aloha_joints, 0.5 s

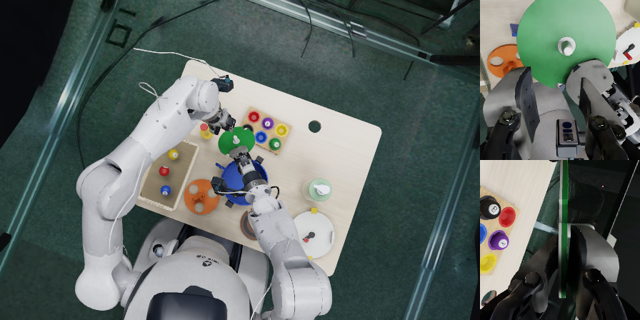R joints -126 98 112 -118 -19 30 -3, 460 40 244, 62 60 -51, 39 32 86, 6. L joints 144 81 -119 -61 -91 16 -72, 506 93 305, -8 -34 -94, 13 -93 33, 34. Camera 334 -13 1535, 8 3 -100, 34 -94 0
[2.514, 1.410, -2.080, -1.060, -1.593, 0.284, -1.252, 0.27, -2.200, 1.704, 1.949, -2.067, -0.327, 0.521, -0.050, 0.04]

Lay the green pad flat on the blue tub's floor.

[2.514, 1.410, -2.080, -1.060, -1.593, 0.284, -1.252, 0.28, -2.208, 1.692, 1.975, -2.067, -0.394, 0.521, -0.005, 0.00]
